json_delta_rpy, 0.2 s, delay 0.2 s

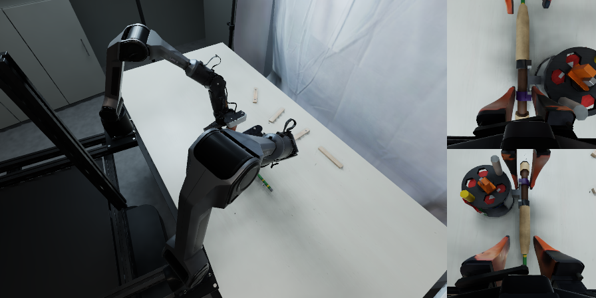R 325 -119 72, 1 47 -88, 100 0 1, 43. L 328 27 39, 1 -40 -92, -100 -1 0, 28. Camera 14 -423 688, 33 51 -79, 84 -54 1

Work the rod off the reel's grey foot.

{"right": {"position": {"x": -0.3, "y": -0.4, "z": -0.1}}, "left": {"position": {"x": 0.4, "y": 0.3, "z": -0.2}, "grip": 0.00}}
